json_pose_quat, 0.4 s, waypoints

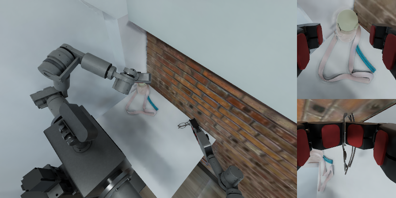R 610 -213 112, 54 71 -44, 1 -53 -85, 1. L 512 247 264, 41 37 -83, 66 -75 -1, 106. Camera 86 -283 1106, 37 38 -85, 72 -69 0
{"right": {"position": [0.610, -0.213, 0.112], "rotation": [0.467, -0.837, 0.135, -0.250], "gripper": 0.001}, "left": {"position": [0.512, 0.247, 0.264], "rotation": [0.104, -0.897, -0.335, -0.269], "gripper": 0.106}}

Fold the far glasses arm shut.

{"right": {"position": [0.630, -0.280, 0.054], "rotation": [0.430, -0.809, 0.355, -0.186], "gripper": 0.000}, "left": {"position": [0.513, 0.246, 0.264], "rotation": [0.097, -0.899, -0.334, -0.265]}}
